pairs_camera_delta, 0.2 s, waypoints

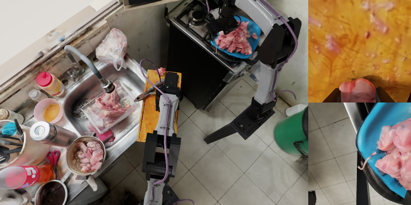R 301 -314 910, 4 34 94, 92 -39 10, 70. L 58 21 928, 0 21 98, 100 -3 0, 24. Camera 1064, -1 -31 -95

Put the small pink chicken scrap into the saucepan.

R: position x=-77 y=+33 z=+22 rotation rx=-0.6 ry=+1.4 rz=-2.6 grip=+8 | L: position x=-65 y=+24 z=-58 rotation rx=+0.8 ry=-0.6 rz=-6.0 grip=-24
